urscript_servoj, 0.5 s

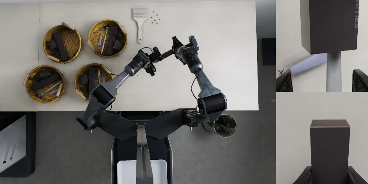R joints 14 102 -67 -1 40 78, 390 -215 117, 35 7 -93, -84 -42 -34, 27. L joints -45 126 -97 -7 54 21, 322 -58 73, 10 -20 -97, -90 -44 0, 53. Camera 110 2 1146, 4 1 -100, -3 -100 -1
servoj([0.2400, 1.7782, -1.1632, -0.0159, 0.7015, 1.3598]) # right
rq_move(186) # right
servoj([-0.7838, 2.2061, -1.6894, -0.1136, 0.9499, 0.3653]) # left
rq_move(120) # left

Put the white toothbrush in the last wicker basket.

rq_move(194) # right
servoj([-0.8042, 2.2911, -1.9228, -0.0679, 1.1844, 0.3099]) # left
rq_move(118) # left
